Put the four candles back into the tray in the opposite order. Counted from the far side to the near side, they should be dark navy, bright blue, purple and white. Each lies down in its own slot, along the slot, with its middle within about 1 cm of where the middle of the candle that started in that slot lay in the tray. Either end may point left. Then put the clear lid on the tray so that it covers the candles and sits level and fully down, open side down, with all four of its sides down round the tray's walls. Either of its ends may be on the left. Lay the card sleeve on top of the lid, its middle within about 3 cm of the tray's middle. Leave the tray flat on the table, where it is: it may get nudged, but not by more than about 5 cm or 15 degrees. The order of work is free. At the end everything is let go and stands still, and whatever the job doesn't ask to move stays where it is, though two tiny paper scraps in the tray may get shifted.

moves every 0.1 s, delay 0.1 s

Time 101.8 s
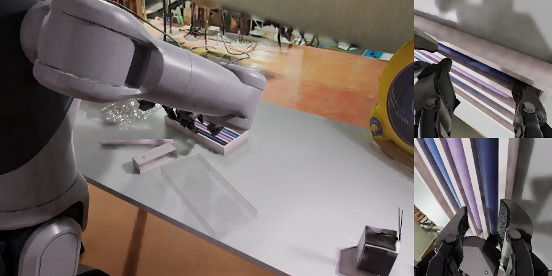C534 R488651492515589544432542440033e508571394 L473652504543582462439558555063e388564489

R499503498 L505478494
R499503498 L505478494
R499503498 L506478494
R499503497 L507478494
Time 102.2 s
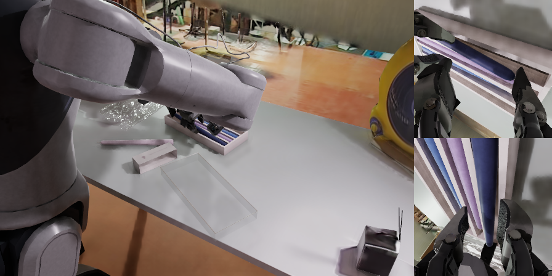C534 R488651492515589544432542440033e508572394 L473645504543582462439557555063e383561492

R500502499500500500467 L506485494
R500501501500500500467 L505492495
R501499501500500500479 L501498498
R500499501500500500484
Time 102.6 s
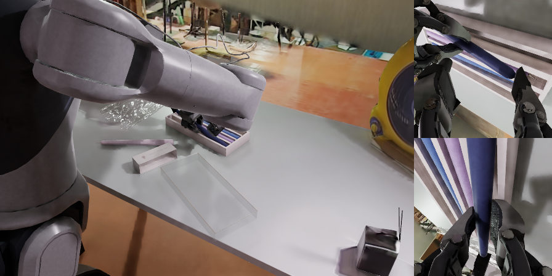C534 R488652491516589544432542440017e508572394 L474641502544581461440559555062e382560493

R500498501500500500484
R499498501500500500484
R499498501 L494496505
R499498502 L488493511
